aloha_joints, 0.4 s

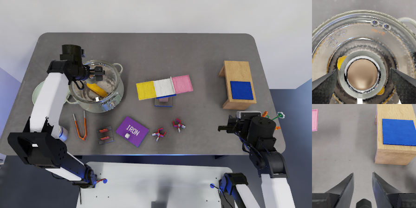R joints 4 39 44 -42 1 1, 247 -287 201, 77 3 -64, 4 -100 0, 24. L joints 2 97 90 -51 0 0, 430 317 187, 49 2 -87, 4 -100 0, 70. Camera -2 10 855, 41 1 -91, 4 -100 0
[0.031, 1.695, 1.575, -0.893, -0.003, -0.008, 0.79, 0.063, 0.681, 0.768, -0.734, 0.013, 0.010, 0.27]

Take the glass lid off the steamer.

[0.032, 1.701, 1.568, -0.879, -0.008, -0.008, 0.28, 0.063, 0.681, 0.768, -0.734, 0.013, 0.010, 0.28]
